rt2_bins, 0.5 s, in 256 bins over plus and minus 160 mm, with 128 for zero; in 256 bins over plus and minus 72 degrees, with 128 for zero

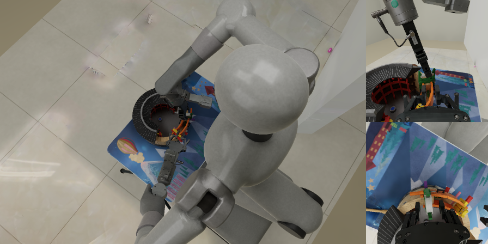R 281 -66 170, -25 -12 -96, -54 84 3, 38. L 235 33 186, 35 -93 -9, -94 -35 0, 17. Camera 14 285 1431, 19 -23 -95, -78 -63 0

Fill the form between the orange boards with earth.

0 156 98 147 151 148 76 111 128 128 128 128 128 128 193
